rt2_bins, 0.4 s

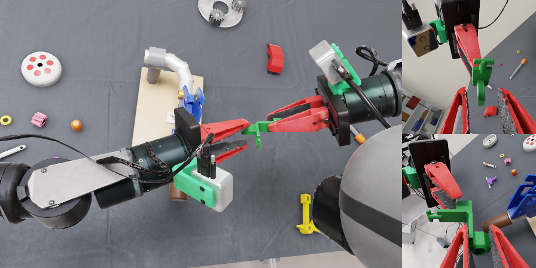R 287 -15 341, -4 86 -50, 79 -28 -55, 16. L 273 45 336, 28 -96 -1, -61 -17 -77, 26. Camera 153 198 700, 31 -25 -92, -10 -97 24

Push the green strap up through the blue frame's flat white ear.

0 128 128 128 128 128 128 255 128 125 128 128 128 128 182
